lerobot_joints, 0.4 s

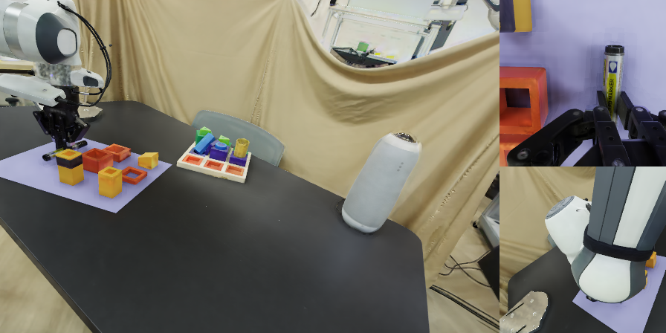R joints 31 32 8 -124 -8 155 20, 421 357 27, -3 -1 -100, -43 90 1, 17. Camera 174 -325 372, 79 44 -43, 56 -79 23
{"j1.pos": 31.5, "j2.pos": 31.9, "j3.pos": 7.6, "j4.pos": -123.8, "j5.pos": -8.3, "j6.pos": 155.0, "j7.pos": 19.9, "grip.pos": 20}

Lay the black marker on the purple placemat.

{"j1.pos": 33.1, "j2.pos": 34.1, "j3.pos": 6.3, "j4.pos": -121.5, "j5.pos": -9.8, "j6.pos": 156.6, "j7.pos": 22.3, "grip.pos": 0}
